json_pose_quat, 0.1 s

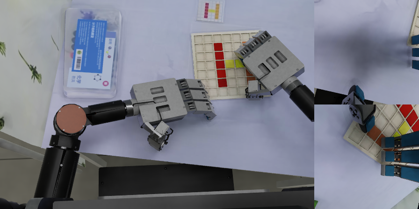R 419 -261 19, 3 -31 -95, -100 4 -4, 29, tips -99 -65 136, -96 -106 133, -70 -123 129, -44 -138 125. L 270 -5 32, -12 15 -98, 70 -69 -19, 142, tips -105 37 147, -155 202 129, -125 219 128, -94 234 127. Camera 85 36 907, 28 -1 -96, -4 -100 0
{"right": {"position": [0.419, -0.261, 0.019], "rotation": [0.098, 0.680, -0.716, 0.124], "gripper": 0.029, "thumb": [-0.099, -0.065, 0.136], "index": [-0.096, -0.106, 0.133], "middle": [-0.070, -0.123, 0.129], "ring": [-0.044, -0.138, 0.125]}, "left": {"position": [0.270, -0.005, 0.032], "rotation": [0.091, -0.919, -0.383, 0.026], "gripper": 0.142, "thumb": [-0.105, 0.037, 0.147], "index": [-0.155, 0.202, 0.129], "middle": [-0.125, 0.219, 0.128], "ring": [-0.094, 0.234, 0.127]}}

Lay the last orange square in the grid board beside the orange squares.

{"right": {"position": [0.420, -0.261, 0.023], "rotation": [0.098, 0.681, -0.715, 0.125], "gripper": 0.034, "index": [-0.096, -0.106, 0.132]}, "left": {"position": [0.270, -0.005, 0.033], "rotation": [0.091, -0.919, -0.383, 0.027]}}
